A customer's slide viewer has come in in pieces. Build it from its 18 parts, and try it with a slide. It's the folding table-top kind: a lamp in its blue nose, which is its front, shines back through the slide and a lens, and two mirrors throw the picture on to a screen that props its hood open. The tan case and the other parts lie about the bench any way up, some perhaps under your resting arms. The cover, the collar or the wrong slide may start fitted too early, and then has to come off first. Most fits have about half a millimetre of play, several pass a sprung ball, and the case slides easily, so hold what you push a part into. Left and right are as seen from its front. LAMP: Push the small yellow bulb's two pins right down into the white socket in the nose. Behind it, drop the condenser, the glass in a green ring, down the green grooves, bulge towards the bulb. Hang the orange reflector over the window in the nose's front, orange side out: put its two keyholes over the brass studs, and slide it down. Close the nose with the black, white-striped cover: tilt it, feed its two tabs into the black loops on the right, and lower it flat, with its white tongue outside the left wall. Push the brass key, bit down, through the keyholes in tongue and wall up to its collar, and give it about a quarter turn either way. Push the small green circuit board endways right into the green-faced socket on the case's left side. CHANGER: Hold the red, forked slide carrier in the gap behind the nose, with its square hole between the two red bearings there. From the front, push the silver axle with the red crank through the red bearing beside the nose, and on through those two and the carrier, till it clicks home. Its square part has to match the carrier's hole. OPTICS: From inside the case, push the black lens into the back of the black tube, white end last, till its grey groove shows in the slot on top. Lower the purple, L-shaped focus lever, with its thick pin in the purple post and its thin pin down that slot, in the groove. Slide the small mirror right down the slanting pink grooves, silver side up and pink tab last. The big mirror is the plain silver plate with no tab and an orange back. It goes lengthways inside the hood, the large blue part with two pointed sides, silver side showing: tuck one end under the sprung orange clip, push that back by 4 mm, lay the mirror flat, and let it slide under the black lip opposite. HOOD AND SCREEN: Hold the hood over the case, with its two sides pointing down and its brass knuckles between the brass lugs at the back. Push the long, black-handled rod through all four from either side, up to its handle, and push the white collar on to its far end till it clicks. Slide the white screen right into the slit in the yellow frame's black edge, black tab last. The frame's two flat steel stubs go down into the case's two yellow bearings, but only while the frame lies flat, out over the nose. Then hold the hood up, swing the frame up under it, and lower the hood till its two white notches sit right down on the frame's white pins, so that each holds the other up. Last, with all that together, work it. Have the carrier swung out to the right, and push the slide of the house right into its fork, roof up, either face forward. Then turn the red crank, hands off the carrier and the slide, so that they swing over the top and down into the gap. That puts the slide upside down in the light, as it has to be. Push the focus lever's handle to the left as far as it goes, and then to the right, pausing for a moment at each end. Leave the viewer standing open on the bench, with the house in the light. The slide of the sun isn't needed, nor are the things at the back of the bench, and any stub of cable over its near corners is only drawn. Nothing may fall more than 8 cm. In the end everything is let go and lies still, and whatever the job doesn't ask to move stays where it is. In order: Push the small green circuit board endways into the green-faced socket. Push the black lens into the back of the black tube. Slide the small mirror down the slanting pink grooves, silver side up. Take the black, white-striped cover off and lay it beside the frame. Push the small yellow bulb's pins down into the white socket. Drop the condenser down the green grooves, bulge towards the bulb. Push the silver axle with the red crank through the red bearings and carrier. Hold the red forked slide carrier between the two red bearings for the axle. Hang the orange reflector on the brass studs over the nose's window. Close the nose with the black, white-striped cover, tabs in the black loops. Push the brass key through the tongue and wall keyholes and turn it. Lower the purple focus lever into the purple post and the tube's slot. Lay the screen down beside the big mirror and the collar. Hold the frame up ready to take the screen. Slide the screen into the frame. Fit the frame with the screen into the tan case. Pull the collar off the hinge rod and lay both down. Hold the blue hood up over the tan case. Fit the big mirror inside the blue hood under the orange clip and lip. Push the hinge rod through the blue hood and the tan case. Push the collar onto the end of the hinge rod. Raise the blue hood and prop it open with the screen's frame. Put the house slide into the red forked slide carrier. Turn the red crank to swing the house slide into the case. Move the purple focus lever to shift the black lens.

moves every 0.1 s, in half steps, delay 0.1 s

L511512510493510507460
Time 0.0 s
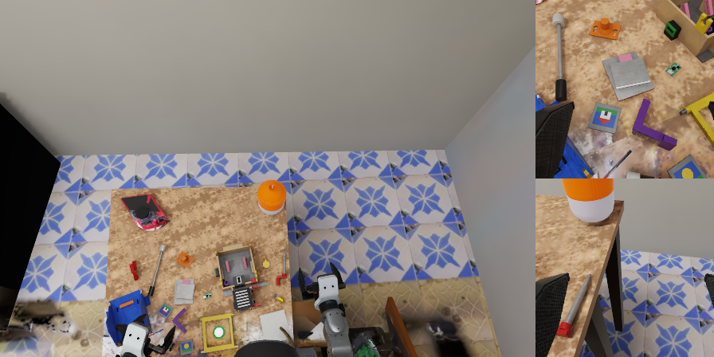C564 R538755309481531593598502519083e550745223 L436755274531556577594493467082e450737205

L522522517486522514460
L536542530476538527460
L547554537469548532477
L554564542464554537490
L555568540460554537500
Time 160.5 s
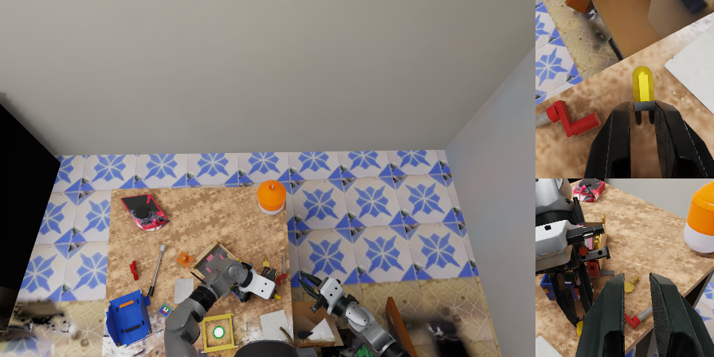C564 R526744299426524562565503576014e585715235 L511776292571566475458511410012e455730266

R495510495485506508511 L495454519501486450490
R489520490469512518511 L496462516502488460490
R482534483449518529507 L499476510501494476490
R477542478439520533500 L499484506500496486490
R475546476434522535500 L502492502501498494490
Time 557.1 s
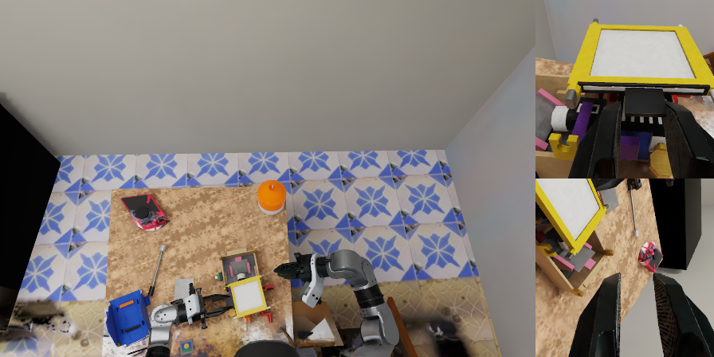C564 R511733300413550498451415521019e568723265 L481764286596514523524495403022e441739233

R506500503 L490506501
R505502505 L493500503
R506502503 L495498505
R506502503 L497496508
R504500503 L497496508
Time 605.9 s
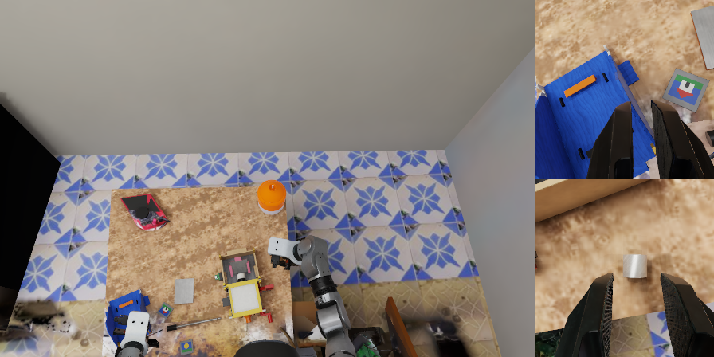C564 R514776319451587506515501599028e544729271 L421766278489569571598518498010e435717203

R497496506505496497500 L476502513544444478500
R497496506505496497500 L478520509540446478500
R497498504505496497500 L487540504526466486500
R497498504505496497500 L494554501515482492500
R497498504505496497500 L498550498504496499500
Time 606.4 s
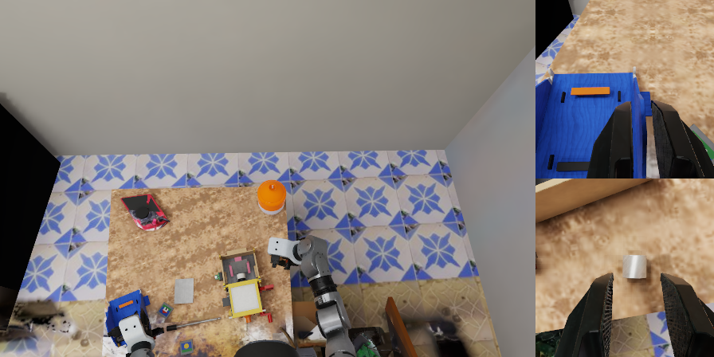C564 R514775319451587507515501599028e544729271 L416769281468550580593499537010e446731202

R497498504505496497500 L505542497
R497498504505496497500 L507522497
R497496504 L507508497
R499498504 L506498499
R499498504 L506494501
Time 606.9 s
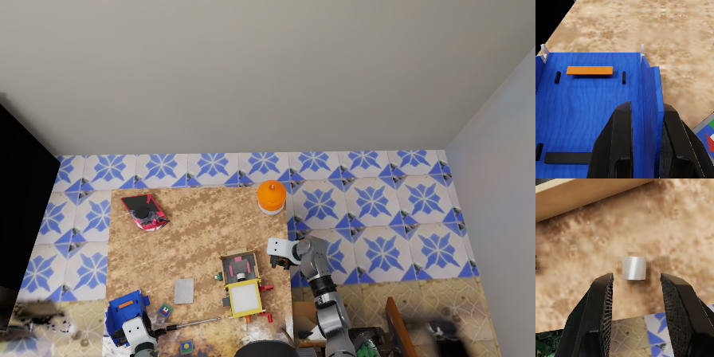C564 R513775319451587507514500599028e544729271 L415777281467551580592499539010e448735204

L506494501
L506494501
L506494501e510506497
L506494501e510506497
L504494501
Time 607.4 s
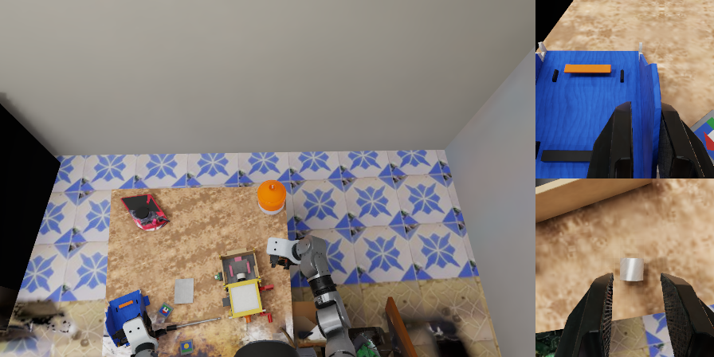C564 R513775319451587507514499599028e544729272 L416777281467551580592498539010e449735204

L502492502
L502492502
L502492502
L502492502
L504492503
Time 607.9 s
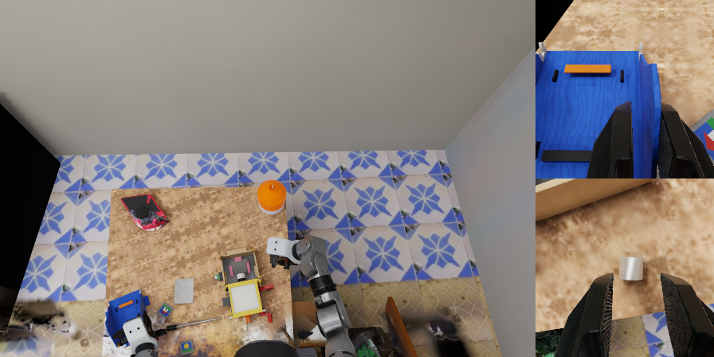C564 R513775319452587507514499599028e544729272 L416777281467550580592498539010e450735204

L504492503
L504492503
L502494502
L502494502
L502496500
L502494500
L502494500
L502494500
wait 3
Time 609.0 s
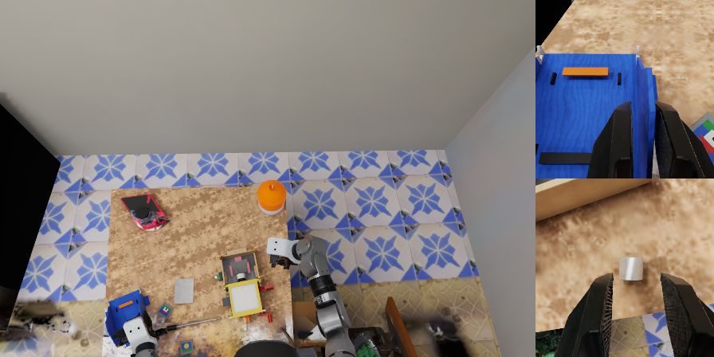C564 R513775319452587507514499599028e544729272 L416776281468550580592498538010e450735204

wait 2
L497502504
L497504510
L494506511
L494508511
L494508511500500500500
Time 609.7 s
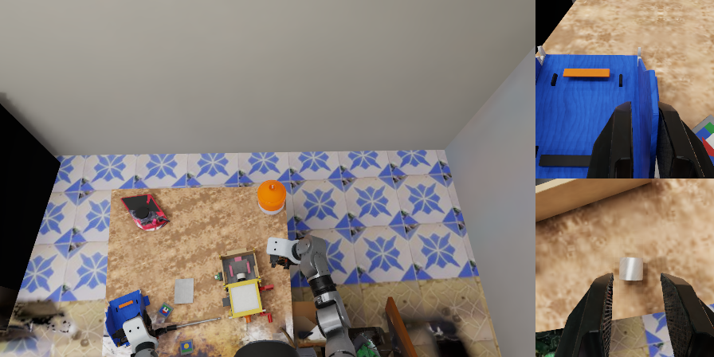C564 R513775319452587507514499599028e544729272 L416776282467549580592498539010e450736205

L496508512
L496508512
L498508512
L496508512
L496508512
